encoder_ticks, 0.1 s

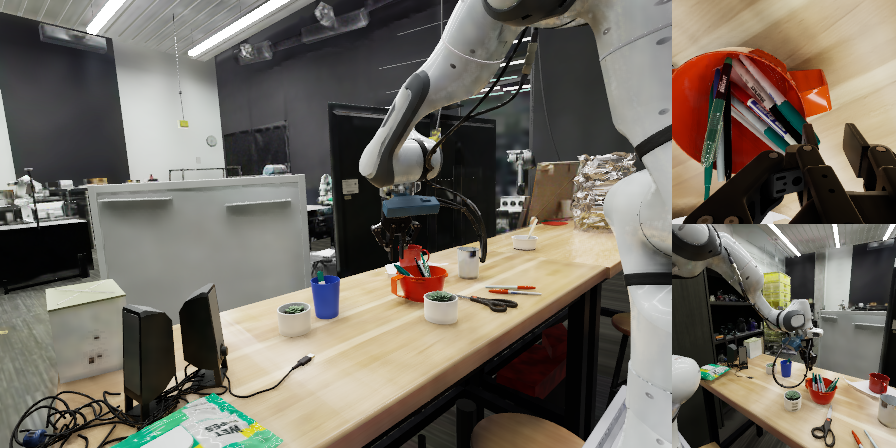R joints 34 11 -50 -125 7 143 12, 569 -165 138, 12 -10 -99, 55 83 -2, 27. Camera -23 545 351, 76 -64 -13, -65 -76 -5
2431,2171,1483,626,2130,3675,2187,27

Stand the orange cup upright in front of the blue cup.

2368,2169,1493,641,2206,3630,2068,27
